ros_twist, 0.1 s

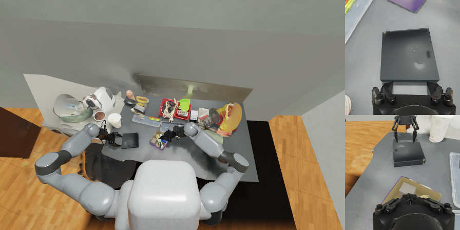R 425 42 81, -3 73 -68, 100 4 0, 2. L 415 357 16, 2 -50 -87, -100 -6 0, 75. Camera 42 -46 1295, 44 -1 -90, 2 -100 2

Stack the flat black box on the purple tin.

right_twist: {linear: {x: 0.011, y: 0.149, z: -0.010}, angular: {x: 0.08, y: -0.01, z: 0.13}}
right_gripper: {position: 0.001}
left_twist: {linear: {x: 0.000, y: 0.000, z: 0.000}, angular: {x: 0.00, y: 0.00, z: 0.00}}
left_gripper: {position: 0.076}
